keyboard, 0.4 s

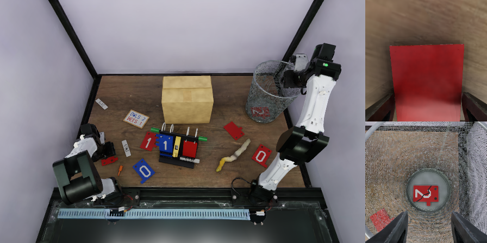R 442 649 591, -2 81 59, 100 1 1, 42. L -393 945 379, -5 98 20, 94 -2 34, 64. Camera 959, -1 86 52, 100 1 0

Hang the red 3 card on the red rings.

L> a1 r27 w1 x41
